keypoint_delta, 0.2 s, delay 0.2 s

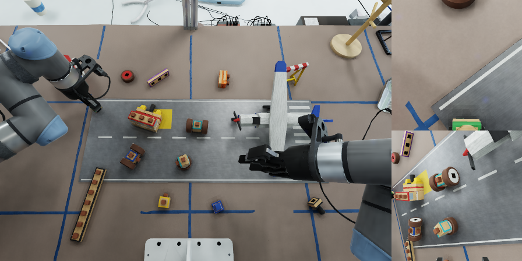R 142 516 100, -64 76 14, 71 65 -28, 48. L -372 663 338, 0 100 0, 79 -1 -61, 31. Camera 691, 1 94 35, 100 -1 0

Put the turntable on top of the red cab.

R500500500497497501503503499 L583417454500498532566496507
